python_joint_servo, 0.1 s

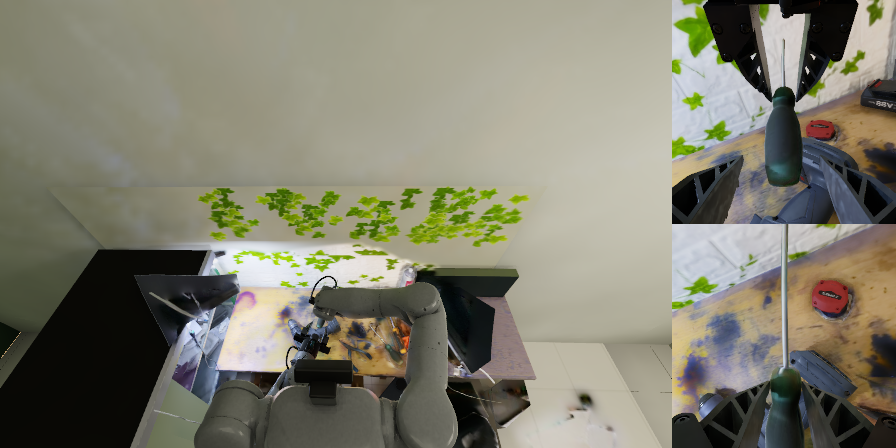R joints -6 -75 -22 -90 161 -17 -57, 443 42 157, 36 7 -93, -32 -92 -20, 22. L joints 117 -74 -66 -110 7 11 13, 380 71 132, 92 -21 -34, -29 -93 -23, 53. Camera -103 -43 1277, 67 4 -74, 3 -100 -3
right.servo_j([-0.102, -1.313, -0.392, -1.579, 2.813, -0.300, -1.002])
right.gripper.move(0.022)
left.servo_j([2.049, -1.296, -1.143, -1.914, 0.121, 0.196, 0.233])
left.gripper.move(0.053)

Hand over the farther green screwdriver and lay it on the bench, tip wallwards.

right.gripper.move(0.000)
left.servo_j([2.021, -1.309, -1.137, -1.914, 0.124, 0.233, 0.226])
left.gripper.move(0.014)
